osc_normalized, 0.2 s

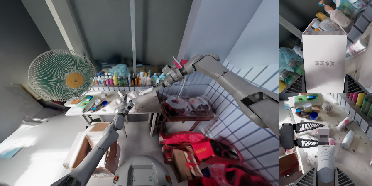R 608 -95 286, 24 66 -71, 94 -34 0, 28. L 669 131 134, 98 -15 -12, -18 -60 -78, 65. Base. Camera 54 25 678, 78 0 -62, 0 -100 0

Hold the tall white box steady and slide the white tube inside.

[0.041, 0.094, -0.012, 0.002, -0.006, 0.024, 0.80, 0.018, 0.001, 0.000, 0.083, -0.023, -0.015, -0.04, 0.000, 0.000, 0.000]
